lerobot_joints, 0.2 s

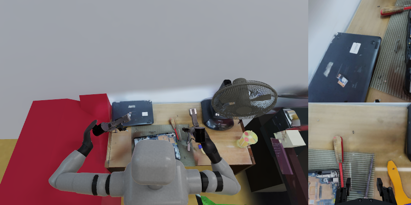R joints 0 37 -7 -129 108 64 -79, 396 -239 130, 55 6 -84, 7 -100 -2, 54. L joints -18 61 31 -110 -13 35 -39, 455 220 110, 50 -42 -76, -85 -40 -34, 58. Camera -131 5 1293, 54 -1 -84, -2 -100 -1
{"right_j1.pos": 0.0, "right_j2.pos": 37.4, "right_j3.pos": -7.1, "right_j4.pos": -128.6, "right_j5.pos": 108.2, "right_j6.pos": 64.4, "right_j7.pos": -79.0, "right_grip.pos": 76, "left_j1.pos": -18.0, "left_j2.pos": 61.4, "left_j3.pos": 30.8, "left_j4.pos": -109.9, "left_j5.pos": -13.2, "left_j6.pos": 34.8, "left_j7.pos": -38.6, "left_grip.pos": 82}

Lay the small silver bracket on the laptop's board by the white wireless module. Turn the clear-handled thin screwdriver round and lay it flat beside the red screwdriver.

{"right_j1.pos": 2.9, "right_j2.pos": 47.2, "right_j3.pos": -13.1, "right_j4.pos": -128.7, "right_j5.pos": 114.6, "right_j6.pos": 55.2, "right_j7.pos": -79.2, "right_grip.pos": 69, "left_j1.pos": -24.4, "left_j2.pos": 61.3, "left_j3.pos": 36.2, "left_j4.pos": -106.5, "left_j5.pos": -6.7, "left_j6.pos": 29.3, "left_j7.pos": -46.6, "left_grip.pos": 73}
